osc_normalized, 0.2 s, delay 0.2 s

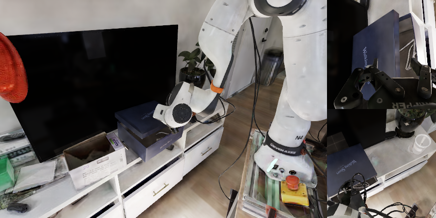R 503 14 187, 47 -60 -65, -65 27 -71, 74. Camera 156 681 736, 41 -74 -53, -86 -50 3

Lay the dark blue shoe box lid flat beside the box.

[0.073, -0.002, -0.059, 0.001, -0.001, 0.016, -0.69]
